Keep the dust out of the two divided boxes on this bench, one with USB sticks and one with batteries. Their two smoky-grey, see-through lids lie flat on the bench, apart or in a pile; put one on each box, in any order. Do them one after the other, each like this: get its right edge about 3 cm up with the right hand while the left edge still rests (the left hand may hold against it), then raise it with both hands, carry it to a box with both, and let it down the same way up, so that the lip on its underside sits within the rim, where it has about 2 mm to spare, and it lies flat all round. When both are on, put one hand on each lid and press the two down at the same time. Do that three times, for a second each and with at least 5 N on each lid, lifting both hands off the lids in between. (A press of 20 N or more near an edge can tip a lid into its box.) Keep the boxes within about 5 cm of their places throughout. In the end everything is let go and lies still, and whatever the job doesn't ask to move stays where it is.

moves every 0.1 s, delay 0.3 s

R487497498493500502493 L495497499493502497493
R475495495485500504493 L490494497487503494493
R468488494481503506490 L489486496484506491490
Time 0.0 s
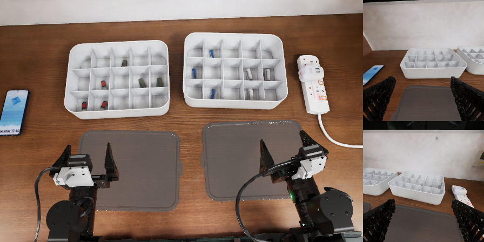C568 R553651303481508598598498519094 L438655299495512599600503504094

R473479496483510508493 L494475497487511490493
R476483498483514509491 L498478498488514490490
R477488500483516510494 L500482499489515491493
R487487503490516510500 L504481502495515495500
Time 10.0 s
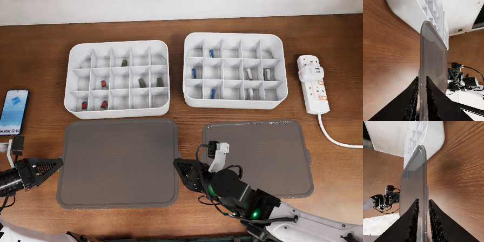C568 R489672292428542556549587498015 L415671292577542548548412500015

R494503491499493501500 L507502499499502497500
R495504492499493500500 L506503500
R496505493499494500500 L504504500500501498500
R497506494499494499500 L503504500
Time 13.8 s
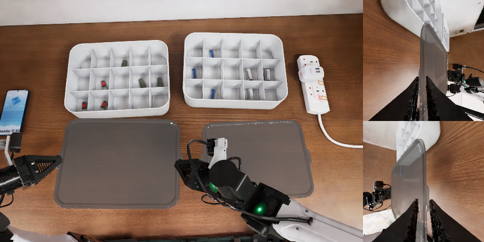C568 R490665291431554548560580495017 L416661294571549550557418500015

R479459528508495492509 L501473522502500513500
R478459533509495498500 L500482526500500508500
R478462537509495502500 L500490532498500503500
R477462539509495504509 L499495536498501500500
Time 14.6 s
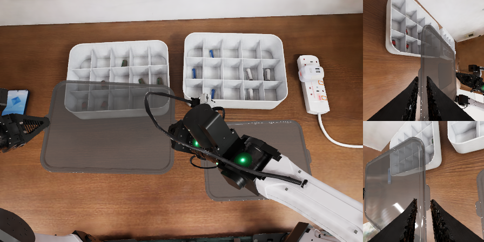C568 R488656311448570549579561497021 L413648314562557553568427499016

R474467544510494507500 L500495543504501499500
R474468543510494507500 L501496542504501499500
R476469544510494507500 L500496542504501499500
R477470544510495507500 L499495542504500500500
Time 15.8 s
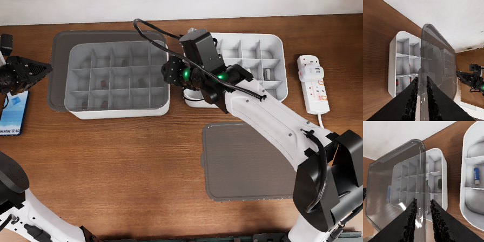C568 R483657355446566553580560506021 L409651353562553558567426497017

R490494513504500504500 L497512512501499503500
R490493509505500504500 L497509508502499503500
R491498507504500504500 L497514506501499503500
R493503503502500503500 L499519503
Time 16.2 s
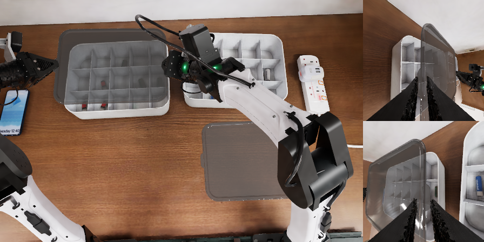C568 R483663359446567552580560505021 L408657358562553558567425497017

R494505501 L500520501
R494505500 L500519501
R493504501 L500519501
R493505501 L500519501
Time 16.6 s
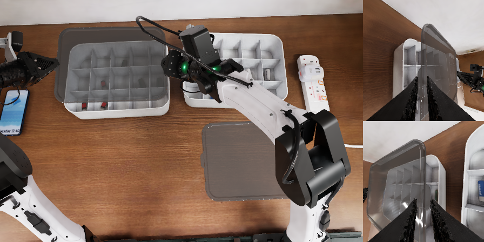C568 R483665361446565553579561507021 L408659359561553559567426496017

R493505501 L500519501
R493504500 L500518501498500501500
R494501500 L500515501
R494498500 L500512502
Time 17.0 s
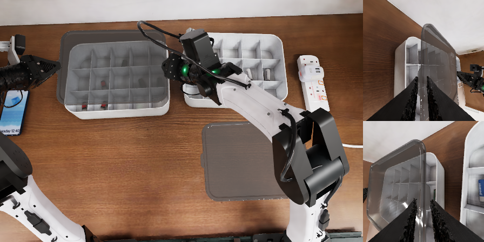C568 R483668361446565553579561507021 L408662359561553559567426496017

R493496501 L500510502
R493496501 L500509502
R493496501 L500509502
R493496501 L499509502
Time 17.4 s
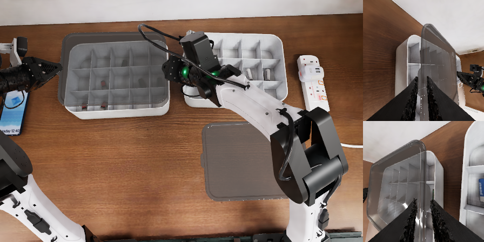C568 R483669361446565553579561507021 L408663359561553559567426497017

R493496501 L499509502
R493495501 L499508502
R493494501 L500507502
R494494500 L500506501
R494494500 L500506501
R494494500 L500506501
R494494500 L500506501
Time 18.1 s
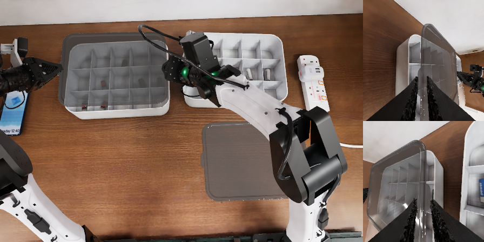C568 R483669361446565554579561507021 L408664359561553559567426497017

R494494500 L500506501
R494494500 L500506501
R494494500 L500506501
R494494500 L500505501
R494494500 L501504500
R495494500 L500503500
R495495499 L501503500
R495495499 L501503500
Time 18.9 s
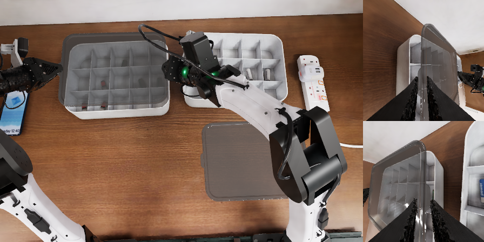C568 R483669361446564554579561507021 L408664360561553559567426497017

R495495499 L501503500
R495495499 L501503500
R495495499 L501503500
R495496499 L501503500
R496496499 L501503500
R496496499 L501502500
R496496499
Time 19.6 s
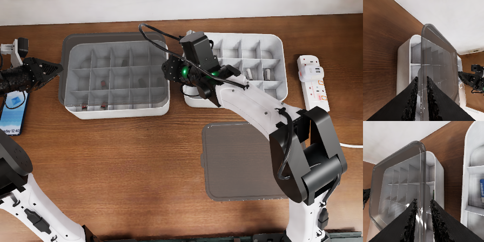C568 R483669361445564554579562506021 L408665360561554559567426497017

R496496499
R496496499
R496496499
R496496499
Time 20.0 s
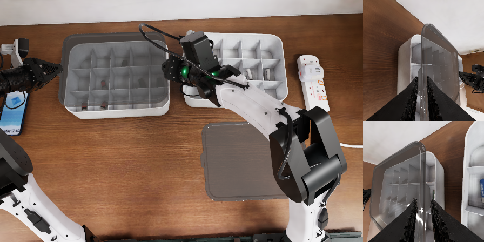C568 R482669361445564554578562506021 L407665360560554558568427498017

R496496499
R496496499
R496496499
R498498499 L502503500501501500500
R500498499502499500500 L502505500502501500500
R502500499 L503506500
R504502497503499500500 L503506500502501500500
R504504496 L504506499
R504505495 L504506499
R503502496 L504502499
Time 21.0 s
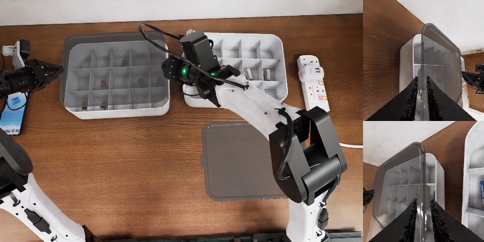C568 R482668362445562556578562507021 L407667360559554560569428497017

R503500496 L503500500
R503500496 L503499500
R503500496 L503499500
R503500496 L503499500
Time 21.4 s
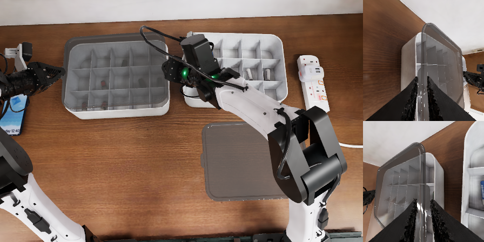C568 R483670362445562556578562507021 L407669360559554560569428497017

R503500496 L503499500
R503499497 L503498500
R502497498 L503497500
R502496498 L502496501
R502496498 L502496500
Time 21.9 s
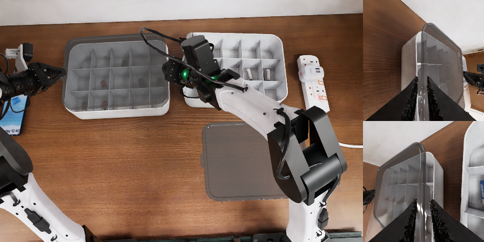C568 R483671361445562556578561508021 L408670360559554559569428496017

R502496498 L502496500
R501495499 L502496500
R501494499 L502496501
R501494499 L501495501
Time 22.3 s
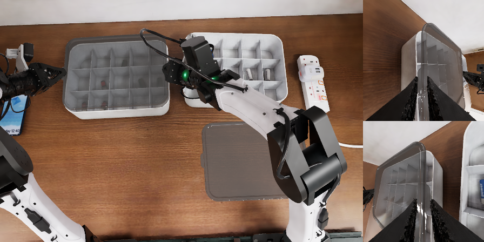C568 R483671361446563556579561508021 L408670360560554559569428496017

R501494499 L501496501
R502496499 L502497500
R502498498 L503498500
R503499498 L503498500
R503499498 L504498500
R503499497 L503498499
R503499495 L503498497
R502496496500499500514 L503497497501501498514
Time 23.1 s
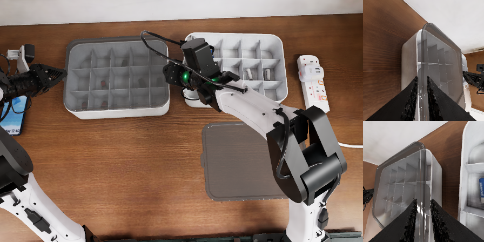C568 R483673361446563556579561508021 L408671359560554559569428496018

R502494497500500500506 L502495497501501498505
R503494500501500500504 L500493499502500499504
R505497502 L498492499
R506500501500501499509 L497493499502499497510
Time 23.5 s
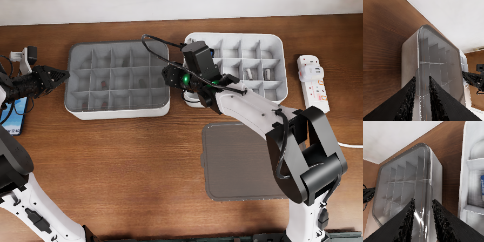C568 R483673359444562555578562509031 L410673359560555558570428495027

R507502502500502499507 L495492501502499498508
R510503503500502499508 L493493500502499498512
R513504503500503498505 L490494500502498498508
R513504503499503498500 L489494500
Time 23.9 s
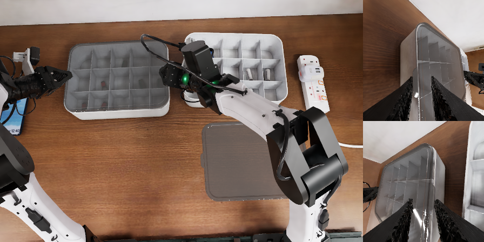C568 R482672359443561554577563511038 L410673359561554558569428495035

R514504504499504497500 L488495500501497499500
R514503505500504497500 L488495500
R514503505500504497500 L488495500501497499500
R514503505499504497500 L488495500501497499500
